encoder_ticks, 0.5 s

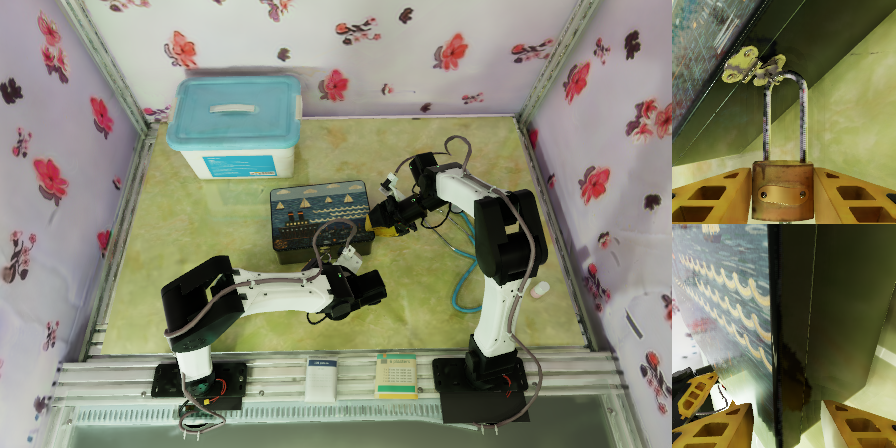R joints 13 114 77 -49 -53 5, 329 -88 79, -16 79 -60, 11 -59 -80, 34. L joints -70 104 64 -47 -45 -29, 224 46 64, 67 22 -71, -41 -69 -60, 29. Camera -152 11 960, 49 -1 -87, -2 -100 0
2199,3348,2921,1488,1444,2101,34,1257,3234,2779,1514,1535,1719,29

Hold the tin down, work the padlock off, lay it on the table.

2210,3365,2915,1469,1474,2099,33,1266,3169,2726,1669,1575,1788,0
